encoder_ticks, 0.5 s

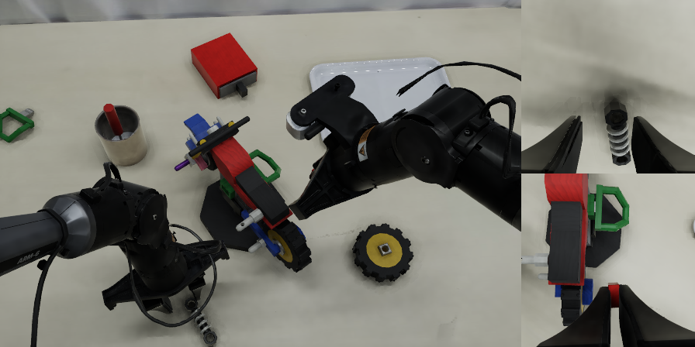R joints 39 82 -66 3 54 -4, 271 -86 208, 30 27 -91, 65 -76 -1, 6. L joints -36 100 -46 -20 44 -45, 172 100 43, -18 -15 -97, 36 -93 8, 37. Camera -6 20 737, 47 -5 -88, -4 -100 4
2490,2986,1302,2082,2661,2003,6,1637,3186,1525,1823,2554,1533,37

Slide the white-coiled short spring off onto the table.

2490,2986,1302,2082,2661,2003,0,1622,3118,1607,2002,2337,1564,34
